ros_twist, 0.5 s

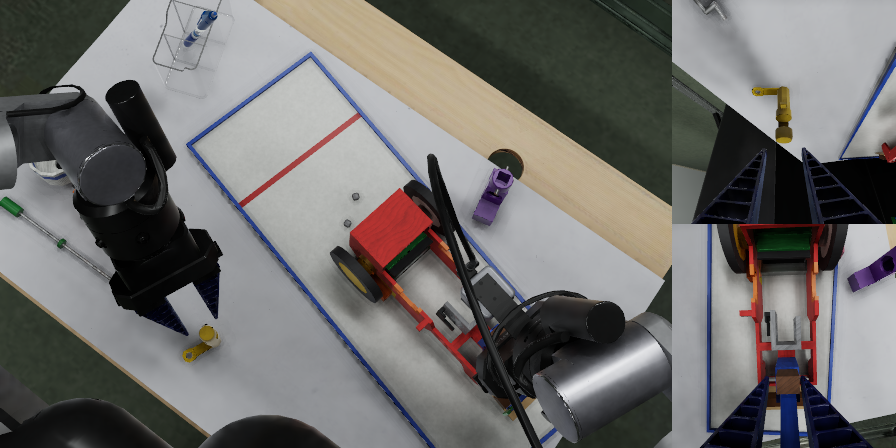R 365 -72 108, 7 34 -94, 98 -20 0, 34. L 180 222 98, -20 -46 -86, 92 -40 0, 37. Camera 146 -2 1197, 19 14 -97, 59 -81 0

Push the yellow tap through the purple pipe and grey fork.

right_twist: {linear: {x: -0.002, y: 0.000, z: -0.002}, angular: {x: 0.00, y: 0.00, z: 0.00}}
right_gripper: {position: 0.034}
left_twist: {linear: {x: -0.007, y: -0.015, z: -0.028}, angular: {x: 0.00, y: 0.00, z: 0.00}}
left_gripper: {position: 0.038}
